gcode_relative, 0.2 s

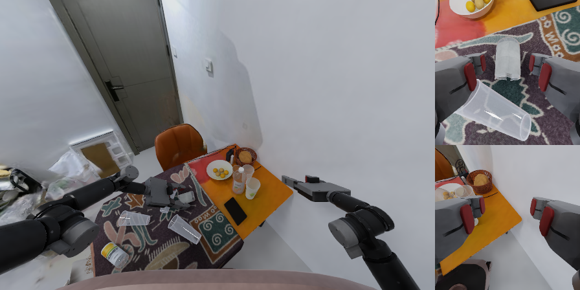R 534 -422 245, 74 -2 -67, -2 -100 0, 106. L 532 202 48, 29 -53 -80, -94 -32 -12, 106. Base. Camera 77 -1 919, 73 0 -68, 0 -100 0

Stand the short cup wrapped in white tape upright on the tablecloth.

T1 G91 G1 X0.4 Y0.2 Z-0.6
T2 G91 G1 X2.3 Y-1.4 Z-2.4 A0.1 B-0.4 C0.1 S106.0
